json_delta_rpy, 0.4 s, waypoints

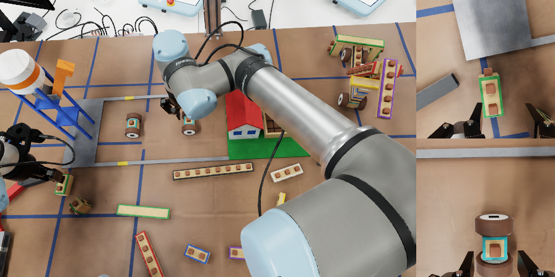R 612 86 75, 0 0 -100, 3 -100 0, 48. L 408 471 90, 4 -8 -100, -17 -98 7, 48. Camera 192 -19 828, 41 5 -91, 0 -100 -5

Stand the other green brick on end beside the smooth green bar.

{"right": {"position": {"x": 0.0, "y": 0.0, "z": 0.1}}, "left": {"position": {"x": 18.2, "y": 7.7, "z": -22.6}, "rotation": {"roll": 6.1, "pitch": 12.3, "yaw": 7.1}}}
